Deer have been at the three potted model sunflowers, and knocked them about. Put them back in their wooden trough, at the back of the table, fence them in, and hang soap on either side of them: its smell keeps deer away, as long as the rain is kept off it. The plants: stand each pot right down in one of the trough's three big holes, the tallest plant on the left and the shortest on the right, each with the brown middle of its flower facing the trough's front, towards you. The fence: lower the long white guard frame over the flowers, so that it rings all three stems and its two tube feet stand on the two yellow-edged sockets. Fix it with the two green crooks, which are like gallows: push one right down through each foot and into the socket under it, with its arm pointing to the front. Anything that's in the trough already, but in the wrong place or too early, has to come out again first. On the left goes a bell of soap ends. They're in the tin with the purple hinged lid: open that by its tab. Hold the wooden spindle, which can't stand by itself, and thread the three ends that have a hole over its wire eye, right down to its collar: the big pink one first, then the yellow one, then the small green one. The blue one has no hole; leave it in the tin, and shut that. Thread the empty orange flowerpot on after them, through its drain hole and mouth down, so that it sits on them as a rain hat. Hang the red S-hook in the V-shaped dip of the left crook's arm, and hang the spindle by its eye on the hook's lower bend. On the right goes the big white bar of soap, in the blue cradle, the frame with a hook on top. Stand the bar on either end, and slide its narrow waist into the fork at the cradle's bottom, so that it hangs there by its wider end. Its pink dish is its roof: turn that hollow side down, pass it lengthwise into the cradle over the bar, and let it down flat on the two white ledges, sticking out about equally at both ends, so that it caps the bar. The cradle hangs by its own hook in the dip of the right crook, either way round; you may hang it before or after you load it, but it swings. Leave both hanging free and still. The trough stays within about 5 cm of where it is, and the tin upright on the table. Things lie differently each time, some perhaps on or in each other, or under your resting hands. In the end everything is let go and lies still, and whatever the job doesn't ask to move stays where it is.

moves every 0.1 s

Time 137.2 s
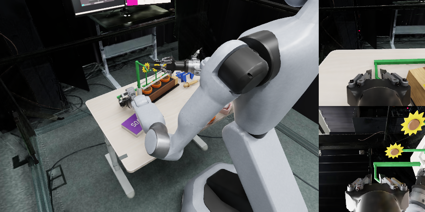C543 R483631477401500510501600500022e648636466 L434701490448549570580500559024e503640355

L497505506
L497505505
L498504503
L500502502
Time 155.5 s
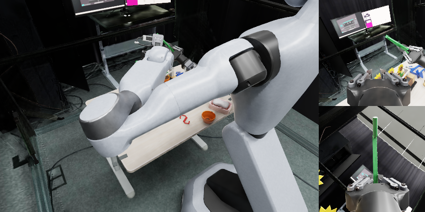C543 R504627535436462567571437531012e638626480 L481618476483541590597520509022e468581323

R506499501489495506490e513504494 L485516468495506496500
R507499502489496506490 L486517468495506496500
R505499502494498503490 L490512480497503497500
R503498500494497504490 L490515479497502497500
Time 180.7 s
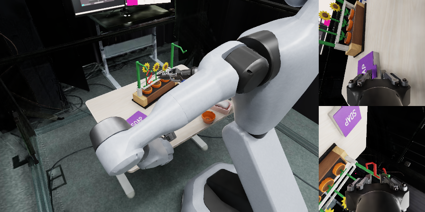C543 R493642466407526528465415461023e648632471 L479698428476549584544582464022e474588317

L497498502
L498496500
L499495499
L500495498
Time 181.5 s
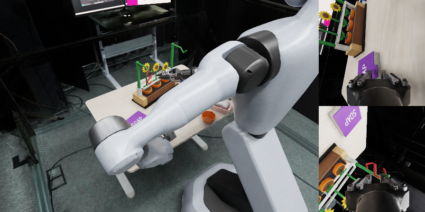C543 R493642466407526528465415461023e648632471 L479697428476549584545582464022e473587316

L497494506499500499500
L498491504498500497500
L496478504497500496500
L496470505496500494500
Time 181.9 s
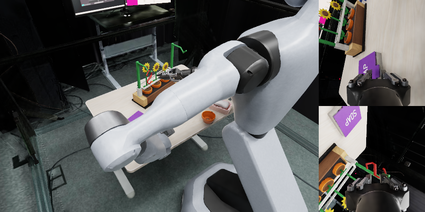C543 R493642466407526528465415461023e648632471 L478693428479555581549577460022e473581315

L493464509496500494500
L491464512497500494500
L488465515497500494500
L486467516496500494500
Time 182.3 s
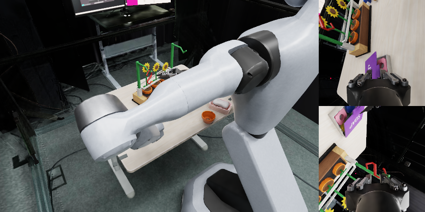C543 R493642466407526528465415461023e648632471 L475682431485564576557568454022e472569313

L483468518497500494500
L481469518497500494500
L478473519496500495500
L476474521496500495500
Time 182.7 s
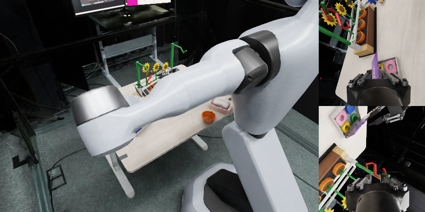C543 R493642466407526528465415461023e648632471 L470674436491570571562559449022e472564312

L474478521496500494500
L472481522496500494500
L471485523496499494500
L470488524496499494500
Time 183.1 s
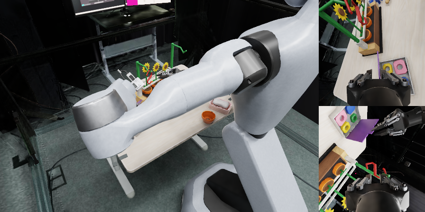C543 R493642466407526528465415461023e648632471 L460668444500577564568546444022e471571315

L471492523496499494500
L470494523497499494500
L474496519497499495500e496530519
L477498515498499496500e497526518
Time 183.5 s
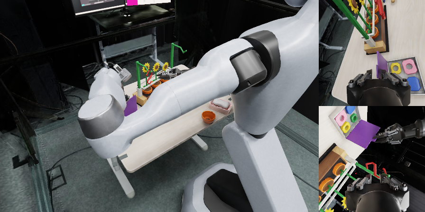C543 R493642466407526528465415461023e648632471 L451668452507581559572537441022e468581323

L485499510499499497500
L490499506
L496495503
L500495500
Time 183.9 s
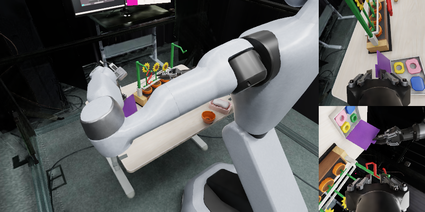C543 R493642466407526528465415461023e648632471 L448668453508581558573535441022e468585326

L500495500
L498496501
L499493497
L501489494
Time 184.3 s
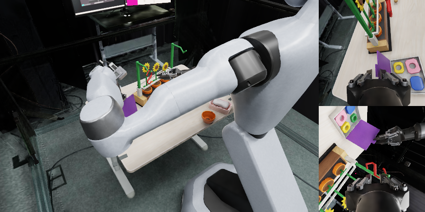C543 R493642466407526528465415461023e648632471 L448667452508581558573535441022e468583325

L498482490
L495478489500500499500
L495484493
L498491500
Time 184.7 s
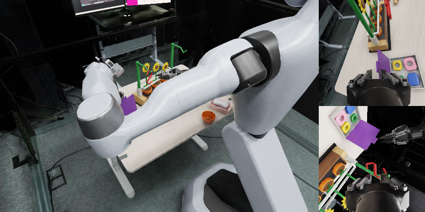C543 R493642466407526528465415461023e648632471 L447662449508581558574534441022e468579322

L501496501
L501497501
L501497501
L500497501
L500497501
L500497501
L500497501
L500497501
L500497501
L500498500
hold
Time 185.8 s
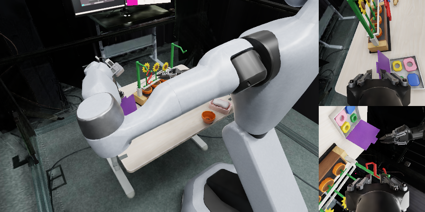C543 R493642466407526528465415461023e648632472 L447661449509581558573534441022e468579322

hold
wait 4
R503503505503496498520
R507507509505493497520
R513510519508490495514
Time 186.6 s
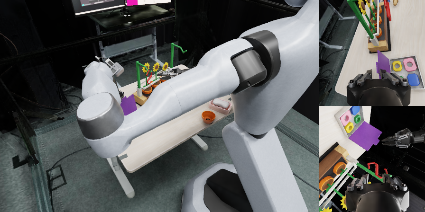C543 R495643467406527521466418454041e652628475 L447661449509581558573534441022e469579322

R515515522510487494500
R517515528511488494500
R517516526511488493500
R517516525511487493500
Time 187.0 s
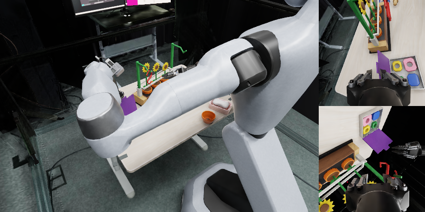C543 R502649474406534506471429435043e661617482 L447661449509581558573534441022e469579322

R517516526511486493500
R517517527511487493500
R517516528511487493500
R518517526511487493500
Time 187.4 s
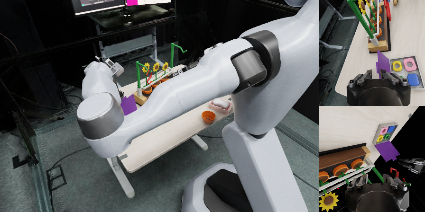C543 R509655483410543492481443420043e665607487 L447661449509581558573534441022e469579322

R517516528511487493500e503485507
R517517527511487493500e500487507
R517515529511488493500
R518516528511487493500
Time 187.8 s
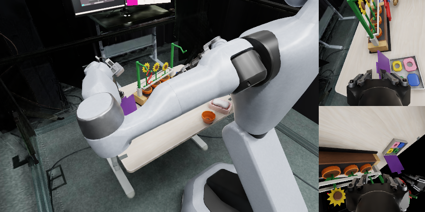C543 R516662491418553481494458409043e664601491 L447661449509581558573534441022e469579322

R517516527511487493500
R518517528511487493500
R517516526511487493500
R517516527511487493500
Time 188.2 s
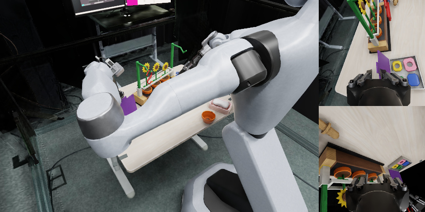C543 R523668500429565474511473404043e661595495 L447661449509581558573534441022e469579322

R517515525510487493500
R517515527511487493500
R517515526511487494500
R517514526510487494500
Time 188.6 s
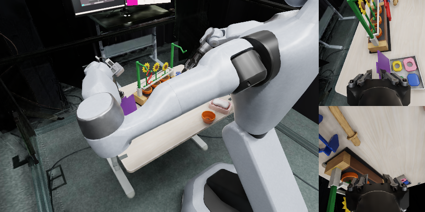C543 R530675509441575471529486405043e655590498 L447661449509581558573534441022e469579322

R518515525510486493500
R516514526511486493500
R515514524510488494500
R510508516506493496500
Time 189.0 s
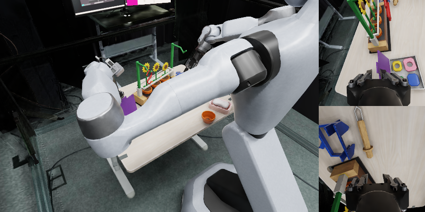C543 R536680517454584472546495411043e649586501 L447661449509581558573534441022e469579322

R509507513505494497500
R509507513506493497500
R509507513505494497500
R507505510504495497500
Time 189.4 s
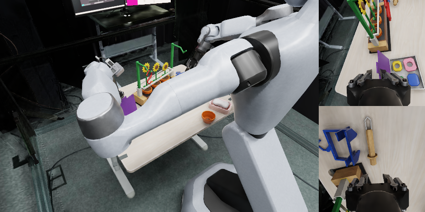C543 R540683521460588474554499416043e646584502 L447661449509581558573534441022e469579322

R505504508503497498500
R503502506502497499500
R505503506502497499500
R504503507503497498500e494490503
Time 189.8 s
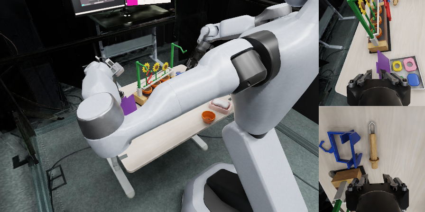C543 R541685523463590475558501418043e644583502 L447661449509581558573534441022e469579322

R504503506503497498500e494489503
R503501506502497499500
R504502506502498499500
R503501505
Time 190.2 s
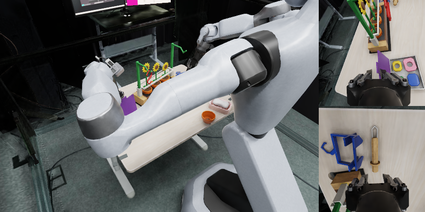C543 R543686524466591476561502420043e643581503 L447661449509581558573534441022e469579322

hold
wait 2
R498510499499500500500
R496520497
R496526495498501499500
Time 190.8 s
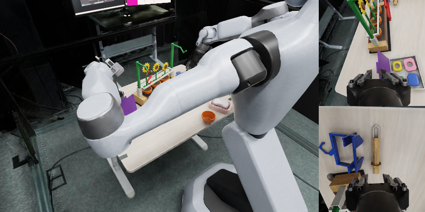C543 R541690524466591476561502421043e640583503 L447661449509581558573534441022e469579322

R497523496
R497518498
R498514497e490502500
R498511497e490500500
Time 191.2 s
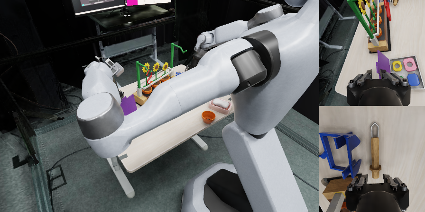C543 R540697523466591475560501420043e636586503 L447661449509581558573534441022e469579322

R499509499
R498505500
R499506498
R499506498
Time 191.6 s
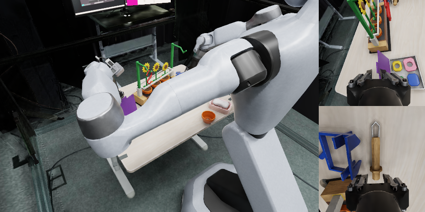C543 R539699522466591476561501420043e634586503 L447661449509581558573534441022e469579322

R499507497
R498507498
R498506498
R500503499
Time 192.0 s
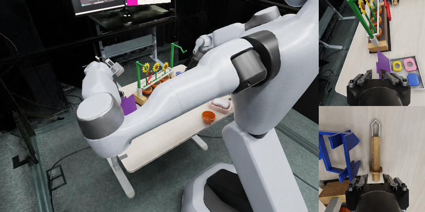C543 R538701522466591476561501420043e633588502 L447661449509581558573534441022e469579322

hold
hold
hold
R501501499499500500460
R500501499499500500460
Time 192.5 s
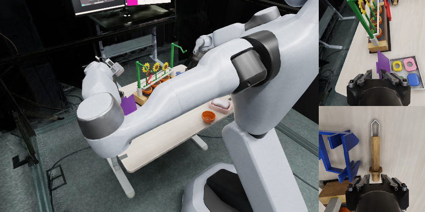C543 R538701522466591475561501420027e633588502 L447661449509581558573534441022e469579322

R500501500500500500468
R500500499500500500479
R500500499500500500479
R500500500500500500479
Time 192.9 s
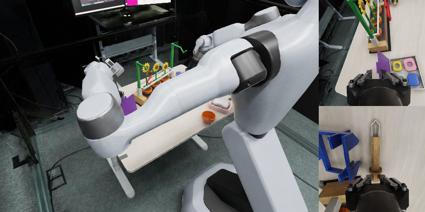C543 R538701522466591475561501420022e634588502 L447661449509581558573534441022e469579321

hold
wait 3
R500487500 L506502494500495499540
R500473500 L513505488500491498540
R495467496495504502490 L523510480499488496529
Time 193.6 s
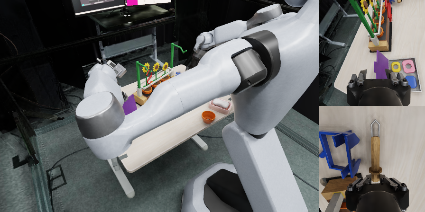C543 R539695522466590474559500419022e636585503 L449661446504580560580533450057e470575318

R490469489491508503490 L528512477499485495511
R494482492494506502490 L522511482498491497500
R492484491492508503490 L524511482498490497500
R490483486488512503490 L524511479500483496500
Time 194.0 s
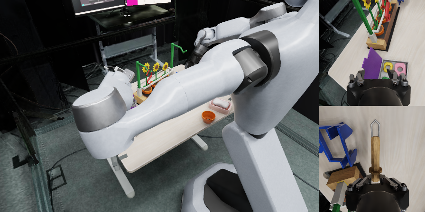C543 R535687518458585468548491413022e639584503 L457664439496580560590529468064e472567313

R495490491492507502490 L522511483499491497500
R494490490492507502490 L521511486498491496500
R490485487489512503490 L518510486499484496500
R490484486487514504490 L526514483499483495500
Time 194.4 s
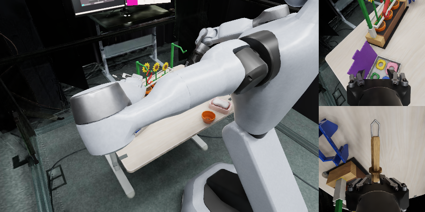C543 R532682514450578463535480409022e644586502 L464668433488581558596524487064e473563312

R490484483487513504490 L526515485499483494500
R492486484487513503490 L523514488499483494500
R492485484487513503490 L521513492500482494500
R494488485487514501490 L520513495500482494500
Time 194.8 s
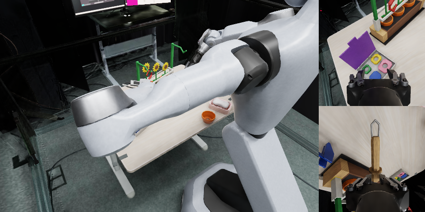C543 R529676508439569461517463409022e650589500 L471673429478582553598517515064e472566313

R494490485487514501490 L519513497500483495500
R495491485487514500490 L517513500500483495500
R497493486487514499490 L516513501500482494500
R496493486487514499490 L513512504500482494500
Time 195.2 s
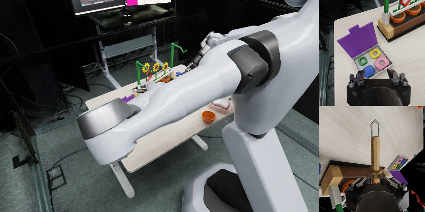C543 R527673504430562463497446416022e656593497 L476678428470584545591510541064e471579316

R497494486487514499490 L510511508500482495500
R498495486488513499490e512498496 L506510513501482495500e506547515
R499496486488513498490e511496498 L503510516501482495500e508548517
R500497487488513497490 L500511516501481495500
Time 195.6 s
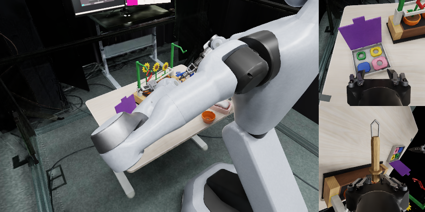C543 R526671500424557468478432430022e661594495 L478683432466587536577504564064e473596323

R500497487488513497490 L500511518501482496500
R500498487488514497490 L498508516501485497500
R499498488487514497490 L499506514501488497500
R500499487487513497490e508498497 L498503508500493498500
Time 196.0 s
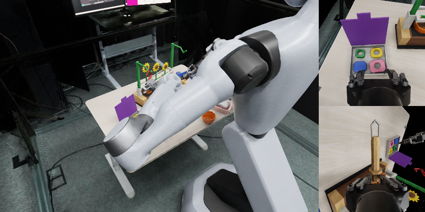C543 R526671496422556474463423447022e666596493 L478686436463588529563501578064e476608331

R501499489488513497490e508497498 L499500505
R502500488488513496490 L498499502
R501500488488513496490
R501500488488513496490 Le495494502
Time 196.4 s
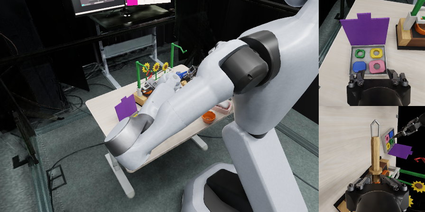C543 R526672493420557481448418474022e669595491 L478686437463589528561500579064e476609332

R501500489488513496490 Le494493503
R501500488487513496490
R501500489487513496490
R501501489488513496490
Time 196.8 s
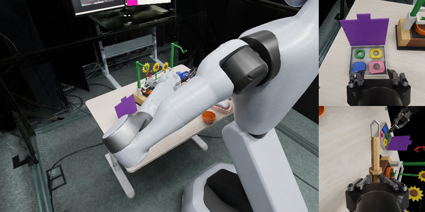C543 R527673489420559486441419498022e670597490 L478686438463589528562500579064e475608333

R500501488487513496490
R499501487486512496490
R499501488487512496490
R497502487487512497490e501513493 Le495493502
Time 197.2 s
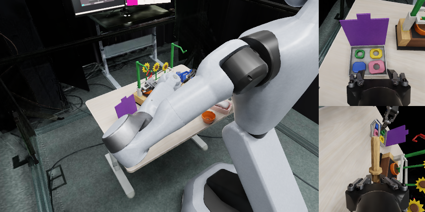C543 R528675486422562491438427529022e671599488 L478686438463589528561500579064e475607333

R497502485486512497490e500515493 Le495492502
R496502486485512497490
R495501486485511498490
R494503486485511498490
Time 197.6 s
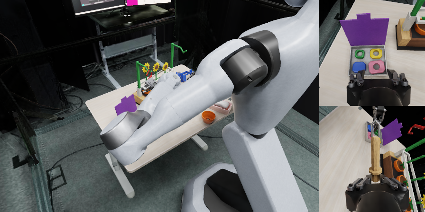C543 R527677480423564491443439555022e670604486 L478686438463589528562500579064e474606333

R493504485485511498490
R491503484484510499490
R490504484484510500490
R488507485484509501490 Le496493502
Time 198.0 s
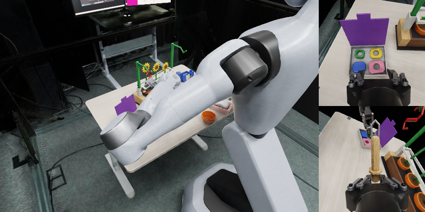C543 R523679474423562487452455575022e668610483 L478686438463589528561500579064e474606333

R486508483483508501490 Le495493502
R483508483482507503490
R480509483482506505490e490527483
R479512482482505506490e489530480
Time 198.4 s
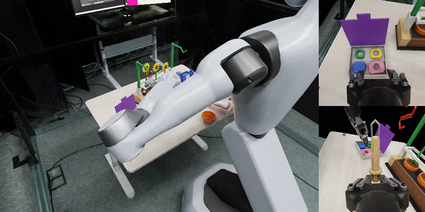C543 R515682466418553479461475589022e664619479 L478686438463589528562500579064e472604334

R479511482484504506490
R487508490490503504490
R490505492492502503490
R488504492491502504490 Le496494502
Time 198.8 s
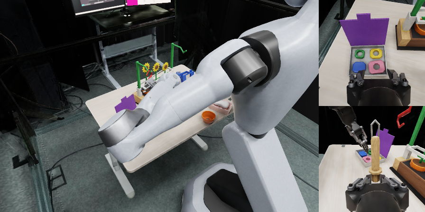C543 R510685461414545475465486593022e661625474 L478686438463589528562500579064e472604334

R488505491491502503490 Le495493502
R492506494493502502490
R494502496496501502490
R495502496496501502490
